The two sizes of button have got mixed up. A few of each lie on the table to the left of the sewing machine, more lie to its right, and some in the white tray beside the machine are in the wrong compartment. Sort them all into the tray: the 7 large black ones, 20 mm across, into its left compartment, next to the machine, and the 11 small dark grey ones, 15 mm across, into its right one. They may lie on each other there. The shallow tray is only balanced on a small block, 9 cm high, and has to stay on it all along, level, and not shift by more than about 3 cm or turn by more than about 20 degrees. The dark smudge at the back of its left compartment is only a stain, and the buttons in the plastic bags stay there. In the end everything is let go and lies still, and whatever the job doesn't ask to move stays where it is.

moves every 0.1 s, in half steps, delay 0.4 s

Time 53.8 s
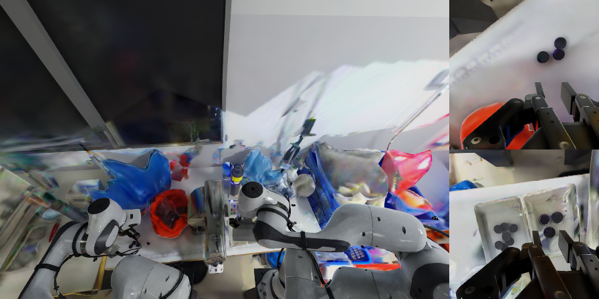C550 R532724316500600493400500498027e636630268 L397749311501600499412501547027e410663195

Re505506504 L495496498
L494498497
L495500496
L495500496
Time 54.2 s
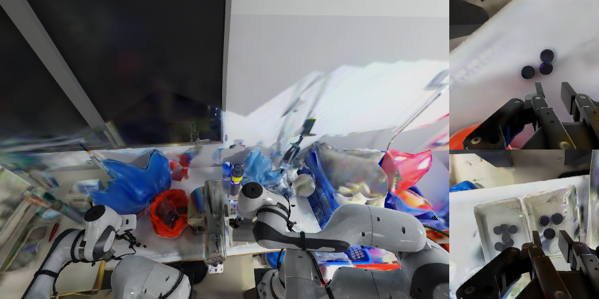C550 R532724316500600493400500498027e636630269 L393754311501600501413500549027e409665195

L496498497
L497498499
hold
hold
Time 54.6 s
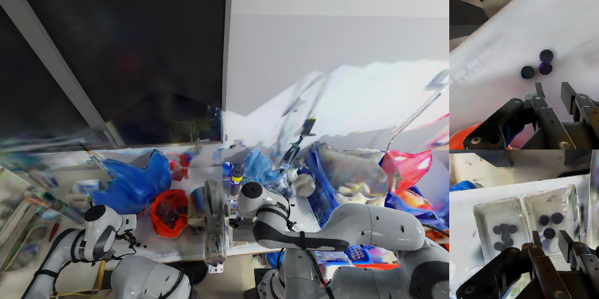C550 R532724316500600493400500498027e636630269 L392754311500600500413500549027e410664195

hold
R524496510497506499495 L488536484
R547490517496514500495 L480570468
R580480533493524499500 L481574470
R598476534492530498500 L486550480
R613474542490534494500 L493526495
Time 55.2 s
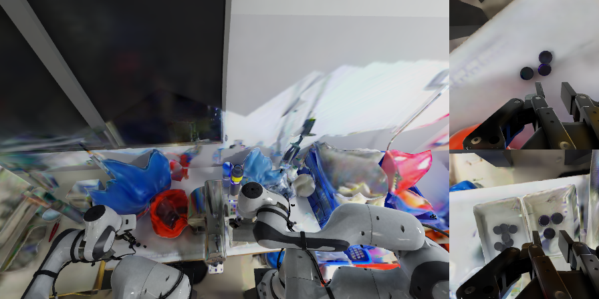C550 R533724317501600492400501500026e638632266 L391756310499600500413500549027e411665194

R617474544488538495500 L497520502
R621492544492542493500 L497512504
R623508543495544491500 L499508503
R614544532502546492500 L498504501
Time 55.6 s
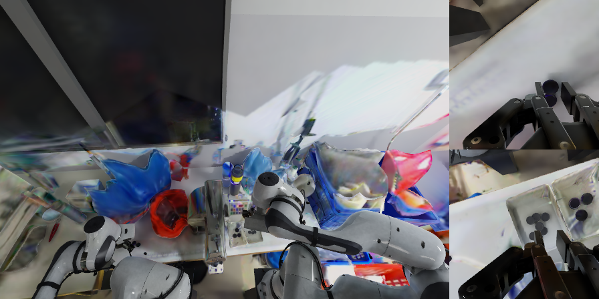C550 R552720324500599486403503522022e640636255 L389767305500600500413500549027e412666192

R608564529507548492500
R601584524512550493500 L498502501500500500473
R598586523514550492500 L499502503500500500473
R599586525515550494500 L499502503500500500475
